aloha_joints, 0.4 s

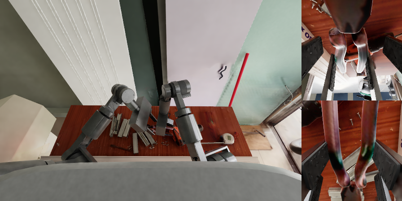R joints 132 -115 -96 -65 -15 111 118, 428 -64 119, -1 0 -100, -98 21 1, 51. L joints -110 -112 126 -82 -22 95 -124, 441 -19 121, -11 -49 -86, 98 -21 0, 78. Torso joints 370. Base. Head 0 51. Camera 62 -2 855, 61 0 -79, -1 -100 0
[-1.921, -1.947, 2.205, -1.435, -0.384, 1.664, -2.161, 0.83, 2.303, -2.001, -1.672, -1.142, -0.254, 1.944, 2.063, 0.55, 0.370, 0.000, 0.000, 0.000, 0.000, 0.899]

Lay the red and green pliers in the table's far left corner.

[-1.940, -1.890, 2.292, -1.425, -0.457, 1.608, -2.217, 0.13, 2.299, -1.991, -1.673, -1.154, -0.245, 1.947, 2.057, 0.11, 0.370, 0.000, 0.000, 0.000, 0.000, 0.898]
